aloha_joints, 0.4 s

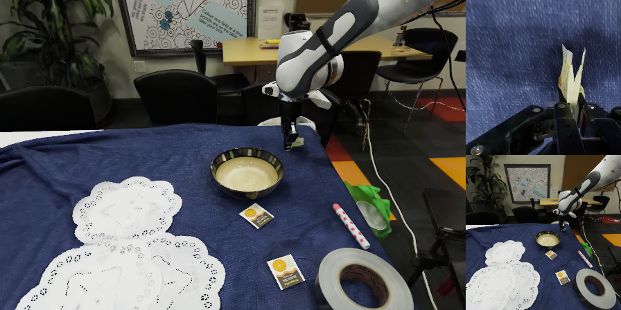R joints -31 51 -5 -88 3 138 -59, 568 -395 19, -4 -2 -100, -38 92 0, 10. Camera 502 354 479, 27 -78 -56, -95 -32 -2
[-0.533, 0.889, -0.081, -1.543, 0.053, 2.404, -1.033, 0.11]

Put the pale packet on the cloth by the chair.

[-0.555, 0.905, -0.057, -1.520, 0.066, 2.416, -1.067, 0.57]
